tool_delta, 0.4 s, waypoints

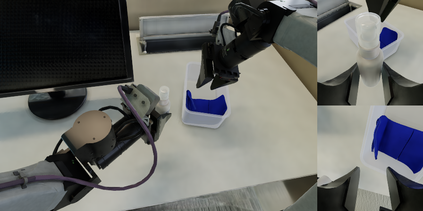R 164 404 358, -35 89 28, 94 32 14, 46. L 30 388 248, 70 3 72, 72 0 -70, 36. Camera 576, 5 83 56, 100 -6 0

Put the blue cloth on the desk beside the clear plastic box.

R484510528487492527501 L500500500500500500464
